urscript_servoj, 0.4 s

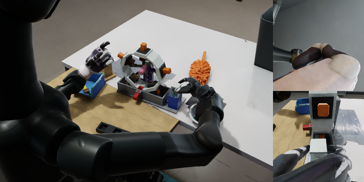R joints -61 -34 54 37 27 1 21, 573 -128 115, -8 91 -42, 100 8 -1, 31, tips -14 87 168, -12 133 175, -20 99 121, -39 101 117, -57 106 111. L joints -25 14 -8 0 -53 -7 -22, 423 105 298, -22 -64 74, 95 2 30, 42, tips 8 95 165, 7 156 177, 24 114 117, 31 107 108, 55 106 110. Camera -214 -485 834, 62 44 -65, 57 -82 -2
servoj([-1.0635, -0.5964, 0.9383, 0.6502, 0.4751, 0.0242, 0.3749]) # right
rq_move(155) # right
set_thumb([-0.014, 0.087, 0.168]) # right
set_index([-0.012, 0.133, 0.175]) # right
set_middle([-0.020, 0.099, 0.121]) # right
set_ring([-0.039, 0.101, 0.117]) # right
set_little([-0.057, 0.106, 0.111]) # right
servoj([-0.4293, 0.2477, -0.1429, 0.0055, -0.9205, -0.1164, -0.3845]) # left
rq_move(123) # left
set_thumb([0.008, 0.095, 0.165]) # left
set_index([0.007, 0.156, 0.177]) # left
set_middle([0.024, 0.114, 0.117]) # left
set_ring([0.031, 0.107, 0.108]) # left
set_little([0.055, 0.106, 0.110]) # left

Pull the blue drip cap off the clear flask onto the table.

servoj([-1.1060, -0.6409, 0.9206, 0.5678, 0.5124, 0.1018, 0.3945]) # right
rq_move(255) # right
servoj([-0.4308, 0.2346, -0.1249, 0.0083, -0.9085, -0.1032, -0.3915]) # left
rq_move(108) # left
set_thumb([0.008, 0.096, 0.165]) # left
